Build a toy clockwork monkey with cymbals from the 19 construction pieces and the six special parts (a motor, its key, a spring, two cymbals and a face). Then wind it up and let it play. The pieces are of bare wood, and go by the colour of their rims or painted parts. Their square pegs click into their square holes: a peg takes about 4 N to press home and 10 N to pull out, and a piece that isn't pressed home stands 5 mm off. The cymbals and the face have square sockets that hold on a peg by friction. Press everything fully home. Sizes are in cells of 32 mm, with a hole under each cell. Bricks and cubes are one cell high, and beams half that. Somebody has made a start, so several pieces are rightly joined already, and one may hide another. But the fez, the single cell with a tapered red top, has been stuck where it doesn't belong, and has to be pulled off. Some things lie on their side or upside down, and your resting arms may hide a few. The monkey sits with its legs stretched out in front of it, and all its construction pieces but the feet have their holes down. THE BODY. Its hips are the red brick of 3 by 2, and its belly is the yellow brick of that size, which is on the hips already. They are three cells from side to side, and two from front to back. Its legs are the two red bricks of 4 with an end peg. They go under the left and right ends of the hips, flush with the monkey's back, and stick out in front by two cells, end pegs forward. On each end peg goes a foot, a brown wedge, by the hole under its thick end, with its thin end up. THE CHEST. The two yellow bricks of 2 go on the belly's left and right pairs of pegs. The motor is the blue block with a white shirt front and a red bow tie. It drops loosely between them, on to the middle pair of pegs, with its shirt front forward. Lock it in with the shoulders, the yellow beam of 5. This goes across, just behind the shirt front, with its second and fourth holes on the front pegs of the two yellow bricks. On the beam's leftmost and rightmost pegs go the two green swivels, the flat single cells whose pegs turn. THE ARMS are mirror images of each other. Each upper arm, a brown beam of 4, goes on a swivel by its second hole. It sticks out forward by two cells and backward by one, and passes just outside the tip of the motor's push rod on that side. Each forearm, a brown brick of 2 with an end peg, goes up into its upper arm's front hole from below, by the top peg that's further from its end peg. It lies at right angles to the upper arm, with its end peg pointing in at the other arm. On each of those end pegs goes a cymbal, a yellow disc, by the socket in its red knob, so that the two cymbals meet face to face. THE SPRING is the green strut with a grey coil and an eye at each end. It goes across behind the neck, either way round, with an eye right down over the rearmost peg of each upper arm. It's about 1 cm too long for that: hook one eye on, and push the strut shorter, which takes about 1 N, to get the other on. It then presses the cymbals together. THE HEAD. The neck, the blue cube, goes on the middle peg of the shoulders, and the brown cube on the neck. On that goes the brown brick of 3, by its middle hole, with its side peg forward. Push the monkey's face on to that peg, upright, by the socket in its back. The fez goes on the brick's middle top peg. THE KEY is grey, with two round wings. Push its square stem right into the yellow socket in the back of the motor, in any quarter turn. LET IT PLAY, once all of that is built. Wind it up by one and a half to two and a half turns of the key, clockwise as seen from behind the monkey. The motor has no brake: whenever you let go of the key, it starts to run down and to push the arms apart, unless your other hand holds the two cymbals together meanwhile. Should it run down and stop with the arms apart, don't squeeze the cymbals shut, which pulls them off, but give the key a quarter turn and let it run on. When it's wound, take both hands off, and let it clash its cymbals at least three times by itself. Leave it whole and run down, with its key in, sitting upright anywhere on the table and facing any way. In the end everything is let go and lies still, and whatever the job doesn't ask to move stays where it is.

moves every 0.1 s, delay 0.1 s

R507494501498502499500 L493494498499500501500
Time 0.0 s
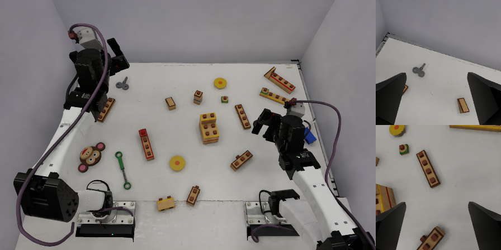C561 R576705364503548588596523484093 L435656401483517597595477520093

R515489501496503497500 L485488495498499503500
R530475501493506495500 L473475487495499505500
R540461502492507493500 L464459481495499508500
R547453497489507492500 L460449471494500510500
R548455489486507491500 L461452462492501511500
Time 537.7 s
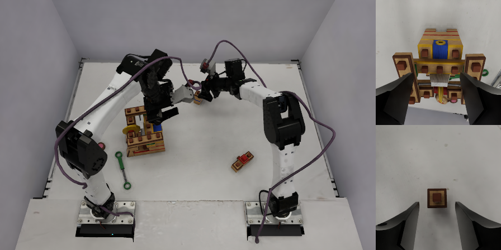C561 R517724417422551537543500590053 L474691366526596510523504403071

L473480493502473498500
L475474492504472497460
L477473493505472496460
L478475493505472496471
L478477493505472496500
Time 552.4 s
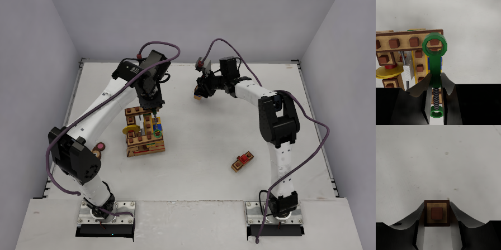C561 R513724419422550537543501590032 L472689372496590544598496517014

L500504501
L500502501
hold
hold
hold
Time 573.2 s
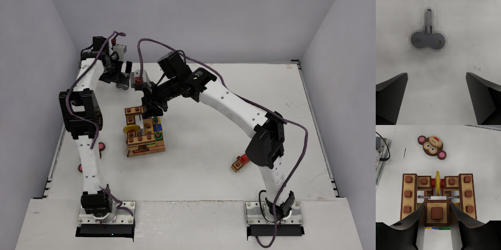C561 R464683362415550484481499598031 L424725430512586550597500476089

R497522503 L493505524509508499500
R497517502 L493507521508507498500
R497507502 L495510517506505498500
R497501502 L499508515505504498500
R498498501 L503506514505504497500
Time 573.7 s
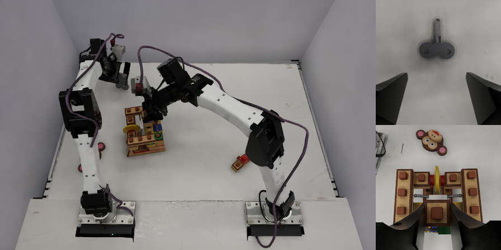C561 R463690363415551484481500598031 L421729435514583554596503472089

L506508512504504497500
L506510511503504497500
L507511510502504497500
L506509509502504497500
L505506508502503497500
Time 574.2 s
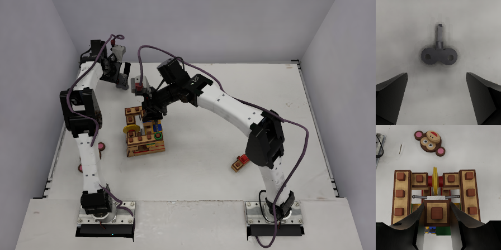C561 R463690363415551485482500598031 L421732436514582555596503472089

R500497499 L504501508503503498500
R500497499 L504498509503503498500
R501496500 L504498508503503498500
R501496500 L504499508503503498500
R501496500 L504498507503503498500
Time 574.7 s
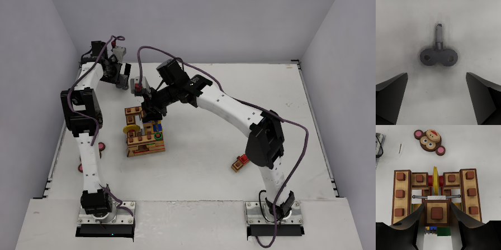C561 R463690363415551485483500598031 L421733437515582555596502471089

R501497500 L503498506503503498500
L502497505
L501497503
L500498502
hold
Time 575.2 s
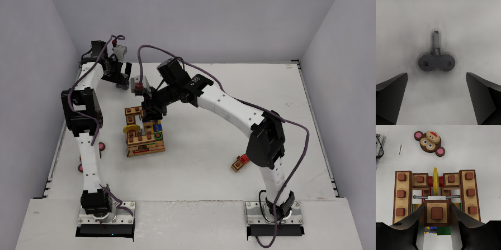C561 R463689363415551486483499598031 L423732438518580557595501468089

L499501499
L500501498
L500502498
L499501498
L499502498
L499501498
L500501498
L500501499
R500503501 L499510499497500502500
R501505502 L498519499495501504500
R501507502 L499526503495500504500
R501508501 L499529505496500503500
R500507501501499500490 L500524504497499502500
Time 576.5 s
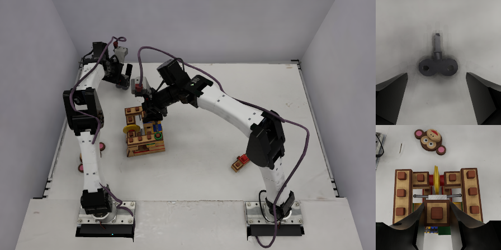C561 R464691362416551485483500598031 L422737440518581555594502467089

R499505502 L501517504
R498502502502498501490 L501508506500500502500
R498503502502498501490 L502505506
R499504502 L502504505500500502488
R499505502 L502505502499500502488
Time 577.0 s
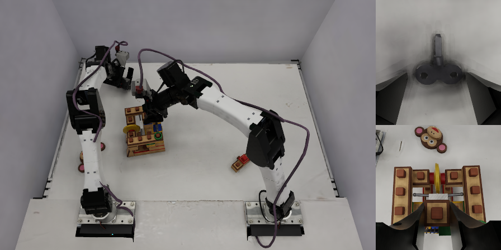C561 R464693362416552485482500598031 L422743440518583553595501467088

R499505502 L502505502499500502491
R499503502 L501505500
R499502502 L501505499499499502488
R499502502 L501505499498499502488
R499502502 L501505499498499502491
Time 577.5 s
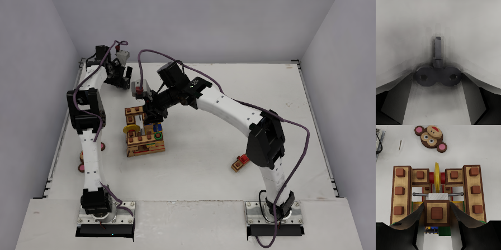C561 R464693362416552485482499598031 L423743441518582554594501467067

R499502501 L499505499
R499503501 L499505496
R500503501 L500505495
R500503501 L500505495498500501460
R500503501 L500505495498500501460
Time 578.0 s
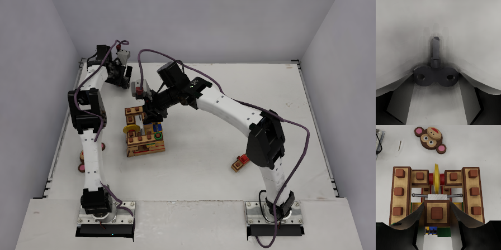C561 R463693362416551484481498598031 L423743442517582554594502467066

R500503501 L500505495498500501460
R500503501 L499505495498500501460
R500503501 L499505495498500501460
R500503500 L499497495
R500503500 L500490495
R500503500 L499489495
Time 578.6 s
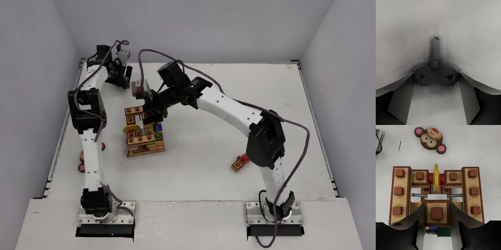C561 R464693363416551484481498598031 L423742442517582554594502467066

R500503500 L499484495
R500503500 L500481497
R500503500 L500478499
R500502500 L501475503
L502472506504501498490
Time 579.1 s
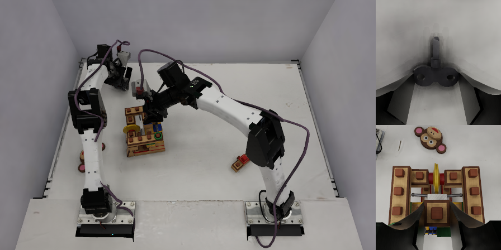C561 R464693363416551484481499598031 L422742438514586549595503468066

L502470509506501498490
L502470509506501498490
L502471509506501498490
L502471511507501498490
L503472512507501498490
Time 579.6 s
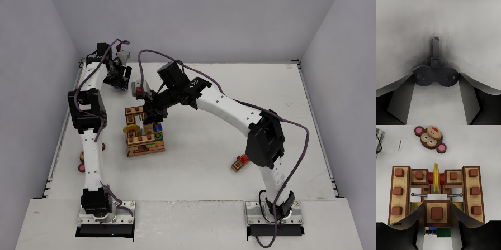C561 R464694363416551484481499598031 L422740438514587548595502468066

L503474511507501498490
L503474511507501498490
L503476511507501497490
L503477511507501497490
L503480509506501497490
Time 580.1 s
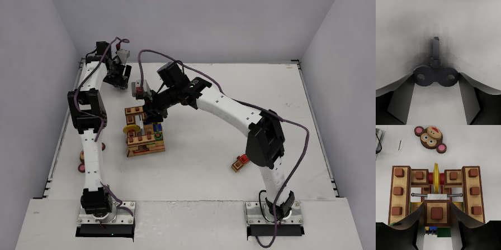C561 R464694363416551484481499598031 L422738439514586549595503468066

L503483506505501498490
L502486505504501498490
L501486505504501499490
L500487504504500499490
L499488504503500500490
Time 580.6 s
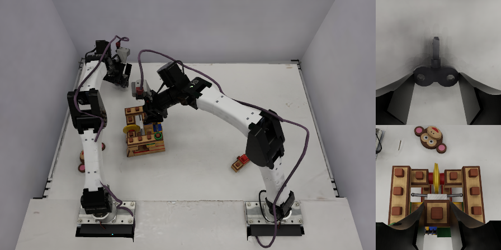C561 R464694363416551484481499598031 L423737440516585551594501467066

L498491503
L498498501
L498504499
L498506499
L498506498
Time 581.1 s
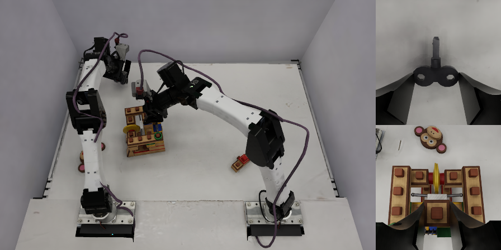C561 R464694363416551484481499598031 L423732441516583554594503467066

L499506498
L499507498
L500507498
L499507498
L500507497
L500508497
L500508497
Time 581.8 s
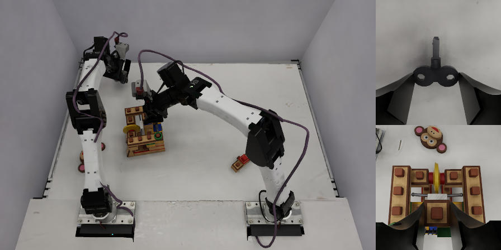C561 R464694363416552484481499598031 L423732441516582554594503467066

R499501499 L499508497
R497502498 L499508498
R497503498 L500507498
R497504498 L500506499
R497505498499500499490 L500505499
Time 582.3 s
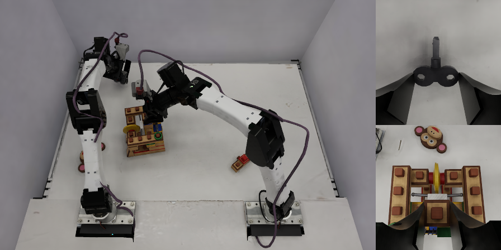C561 R464694363416552484481499598031 L423733441516583553594502467066

R497506499 L499504499
R497508499 L499502499
R497508499
R497507499
R497507499499500499490
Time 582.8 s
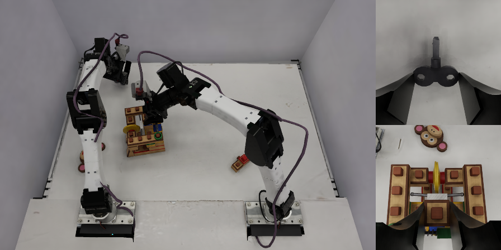C561 R463695363416552484481500598031 L423734441516583553594502467066

R497507498
R497507499
R497507499
R497507499
R497507498
R497507499
R497507499
R498506499
R500503499
L500498501
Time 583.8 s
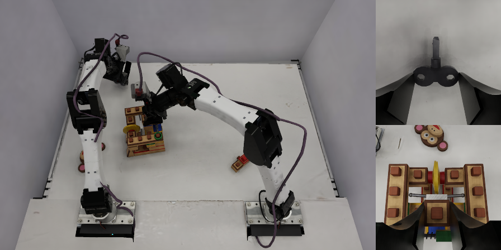C561 R463697363416552483480501598031 L423734440516584552594502467066

L500497501
L500498501
L500497501
L500497502
L500497502
L500497502
R505511500499501498490 L500497502
R509522499498502496490 L500497502
R512531498496502493490 L500497502
R514536495494503490490 L500497502
R513535494493502489490 L500497502
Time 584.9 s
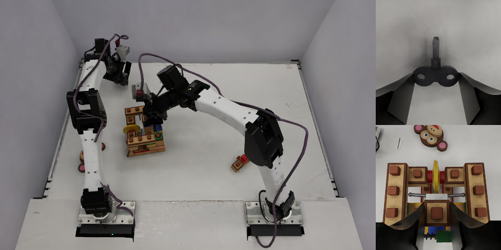C561 R463698363416551483481500598032 L423735440516584552594502467066

R513535493493502489490 L499497502
R513535494493502489490 L500497502
R509523496495501493490 L500497502
R505512497498500497490 L500497502
R502505498499500499490 L499497502
R500498499501499501490 L499498501
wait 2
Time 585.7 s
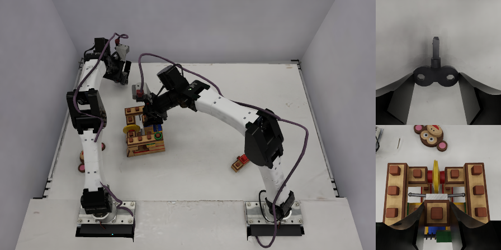C561 R463698363416551483481500598032 L423734441516583553594502467066

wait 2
R501499500501500501514
R501499500501500501514
R501499500501500501513
R499493500
R498491500
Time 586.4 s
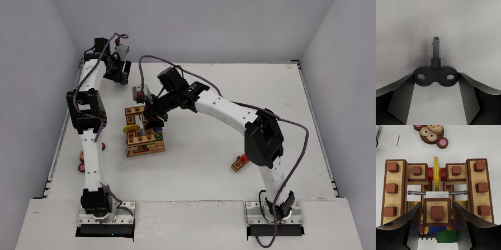C561 R464700363416552484481501598044 L423734441516583553594502467066

R498491500
R499491500
R504483500
R509475501
R517462502 L508496501501499498490
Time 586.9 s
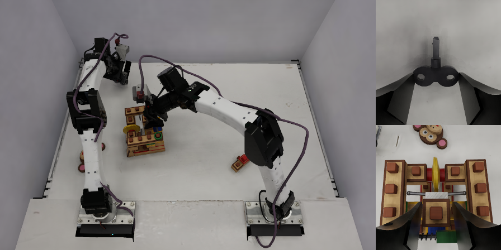C561 R463700363416552484481501598044 L423734441516583553594502467066

R523451503 L515491502503497497490
R521453504 L515490502503497497490
R527463505503502503500 L526479502505495494490
R532478506504504502500 L536466506509493492490
R535489508505506501500 L540458507510492491490
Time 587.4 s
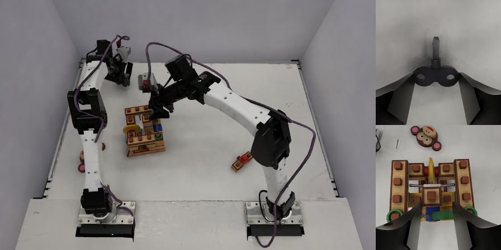C561 R471687365415551488485497599044 L427735440517583553595500470066

R529494515507509502500 L543453508512491490490
R520496521510512504500 L543453509512491489490
R514497523511513504500 L541459505511490488490
R510495524511515505480 L541461503510490487490
R508490526511517507480 L541461501510490486490
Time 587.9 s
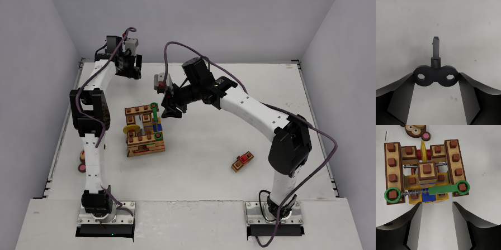C561 R481688369414550502496488599039 L443723441521575563597493476066

R507488526510518508485 L541459500510491485490
R507485526510518509500 L541457499511491485490
R506483526510518510500 L541455498511491484490
R506484525509518510500 L541456497510491484490
R506483523508518511500 L541456495510492483490
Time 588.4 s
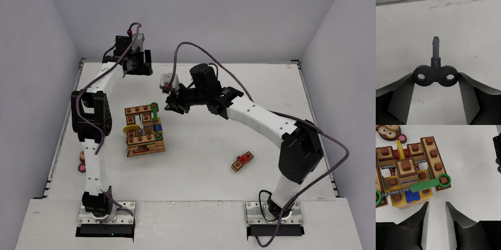C561 R484687374413543523514478596024 L457713438526566571596480482066

R506481521508518511500 L540456493510493482490
R506480519508518512500 L539458491509493482490
R506478517508517513500 L538457490509493481490
R507478516508517514500 L538456489509494480490
R507477515507517514500 L537457487509494480490
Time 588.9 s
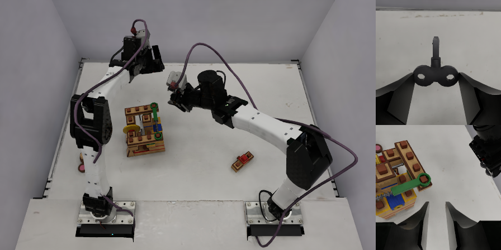C561 R487684379415532542535473590024 L472702433533555577593465485066

R507477513507517515500 L536456484508495479490
R507475511507516516500 L536455483508495479490
R508476508506515516500 L535456482508496479490
R509475507506515517500 L533456481508496478490
R511474506506516517500 L532457479507497478490
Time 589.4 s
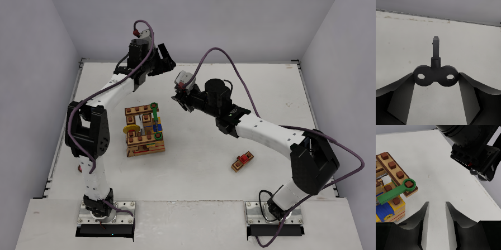C561 R491681381420518558552473581024 L484691425540543581584448485066

R511475505506515517500 L529460480506497479490
R513475503505515518500 L528458478506498478490
R515475503505515519500 L528458475506498477490
R515477502505514519500 L525461475505498478490
R517476500505514519500 L524460473504499477490
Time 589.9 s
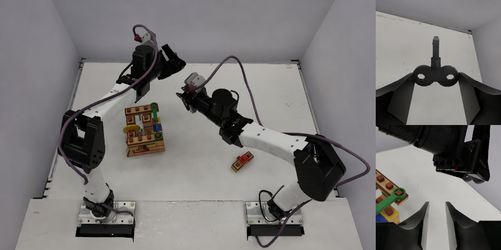C561 R496677381429503570568478570024 L494681415548530583571432484066

R518476498505514520500 L524459472504500477490
R518477498504512519500 L520464474504500478490
R520476496505512521500 L519464472503501478490
R522477495504512522500 L519463470503501477490
R520481495504511520500 L516467472502501479490
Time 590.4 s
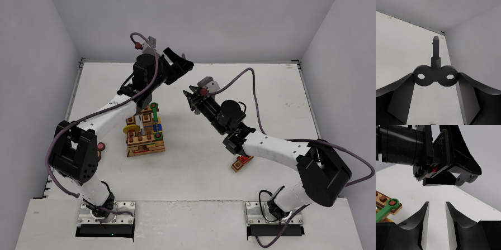C561 R503672380440487579580488559024 L502672404554518582555418481066

R522481493503511521500 L515466470502502478490
R523481492504511521500 L513467472502502479490
R523483492503510520500 L510472476501502481490
R521483495503509519500 L509474479501502483490
R518483498502508518500 L507477482501501485490
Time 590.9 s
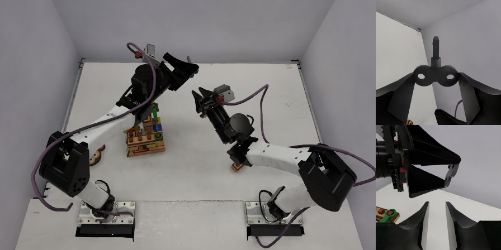C561 R511668377453474584587502549024 L506663393559506580537409479066

R514487499502507515500 L505482485501501487490
R507490503501504511500 L504486490501500490490
R502493506500502507500 L503489495501500493490
R498495508499501505500 L502491499501499495490
R496497511499501503500 L502493499501499496490
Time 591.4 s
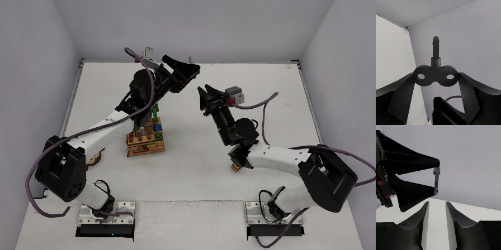C561 R514665377461467586589511544024 L507660390560501580530407479066

R494496513 L502494499500500496490
R493495515 L502494498500500496490
R494498514 L502495498500500497490
R495500512 L501497499
R495502510
